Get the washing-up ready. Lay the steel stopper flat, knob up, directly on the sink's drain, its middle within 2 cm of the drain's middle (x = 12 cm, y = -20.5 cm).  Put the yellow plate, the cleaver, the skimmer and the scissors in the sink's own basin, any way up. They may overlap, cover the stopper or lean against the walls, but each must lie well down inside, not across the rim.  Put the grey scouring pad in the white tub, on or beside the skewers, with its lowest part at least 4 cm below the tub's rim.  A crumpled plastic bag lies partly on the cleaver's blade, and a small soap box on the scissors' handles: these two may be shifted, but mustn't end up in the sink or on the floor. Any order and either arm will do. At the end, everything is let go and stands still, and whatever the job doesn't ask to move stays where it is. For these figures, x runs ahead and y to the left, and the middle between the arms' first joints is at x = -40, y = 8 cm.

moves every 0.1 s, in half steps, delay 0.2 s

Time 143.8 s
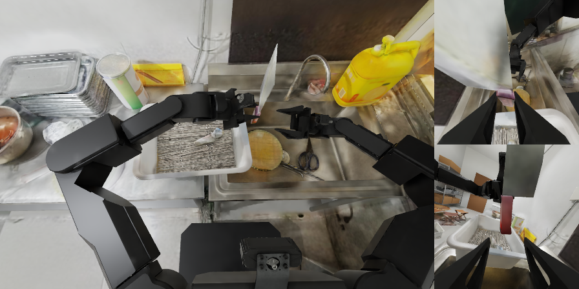C565 R549628335403477504512463592059e641606279 L531612330590537521506538408029e418597288

R489496499 L490510513
R492498498 L490510513
R494498499 L489510512
R494498499 L489508512
R494498499 L491506511
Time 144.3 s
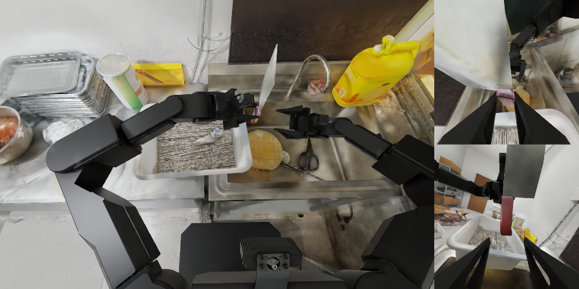C565 R549628335403477503512463592059e641606280 L531612330590537521506538408029e418597288

R494498499 L495504509
R496498500 L495504509
L495502509
L495504509
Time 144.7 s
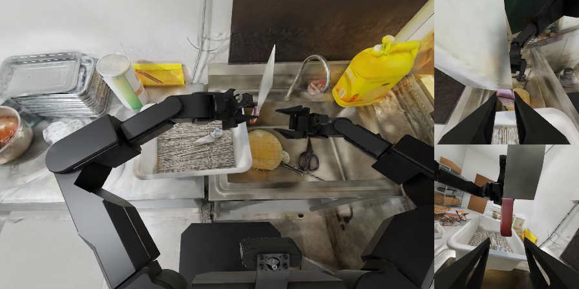C565 R548628335403477503512463592059e641606280 L531612330590537522507537408029e418597288

L496504507
L496504507
L496502507
L496504507
L496504507
L496504507
R473490498500500500492 L496504507
R446480497497500501492 L496504507
R453482489 L496502507
R458486485 L496500507
